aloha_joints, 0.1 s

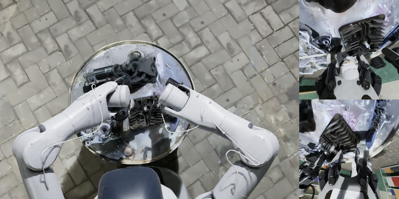R joints 44 -59 -45 -102 110 56 12, 392 -124 88, -3 17 -99, -54 -83 -13, 39. L joints -37 -81 40 -84 -76 36 -45, 417 8 86, -4 -16 -99, -6 -98 16, 40. Camera 231 -64 1331, 17 -1 -98, -8 -100 0
[-0.643, -1.406, 0.691, -1.471, -1.321, 0.633, -0.777, 0.33, 0.768, -1.027, -0.782, -1.774, 1.921, 0.984, 0.211, 0.32]

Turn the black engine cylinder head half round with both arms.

[-0.639, -1.494, 0.745, -1.323, -1.061, 0.342, -1.022, 0.33, 0.877, -1.082, -0.888, -1.869, 2.461, 0.872, -0.192, 0.33]
